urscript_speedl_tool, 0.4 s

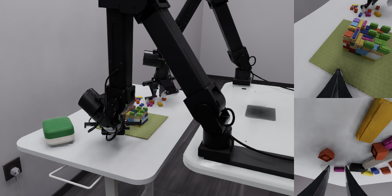R 44 392 1132, -15 94 30, -86 2 -50, 31. L -104 393 796, -1 57 82, 100 -1 1, 0. Camera 409, 0 34 94, 100 0 0

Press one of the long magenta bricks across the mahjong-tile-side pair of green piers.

speedl(in_tool([0.002, 0.003, 0.011, -0.01, 0.01, -0.01]), a=5) # right
rq_move(162) # right
speedl(in_tool([0.000, 0.000, 0.000, 0.00, 0.00, 0.00]), a=5) # left
rq_move(255) # left
